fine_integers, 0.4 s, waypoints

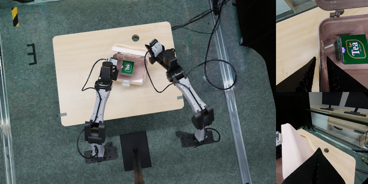R 567 -56 268, 77 54 -33, 57 -82 0, 0. L 515 163 103, 56 -15 -82, -37 -93 -8, 30. Camera 187 86 1456, 12 -5 -99, -16 -99 3
56725,-5608,26772,-22085,-6910,-15580,0,51533,16254,10340,28985,-5930,9412,3005

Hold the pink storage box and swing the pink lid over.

56725,-5608,26772,-22085,-6910,-15579,0,49558,16566,15340,28580,-4786,9317,2960
